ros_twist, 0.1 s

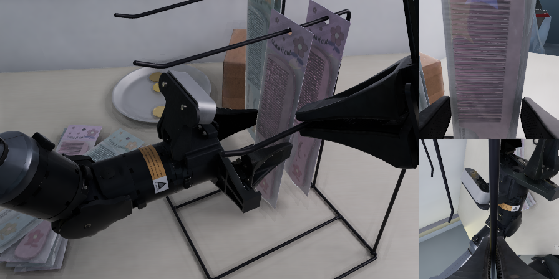R 197 -105 283, 43 78 -46, -43 -27 -86, 4. L 322 -87 150, 47 -88 -9, -88 -47 0, 61. Camera 5 -34 450, 72 3 -69, 0 -100 -4

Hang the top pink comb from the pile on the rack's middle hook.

right_twist: {linear: {x: 0.000, y: 0.000, z: 0.000}, angular: {x: 0.00, y: 0.00, z: 0.00}}
right_gripper: {position: 0.000}
left_twist: {linear: {x: 0.023, y: -0.041, z: -0.003}, angular: {x: -0.02, y: -0.05, z: -0.02}}
left_gripper: {position: 0.055}
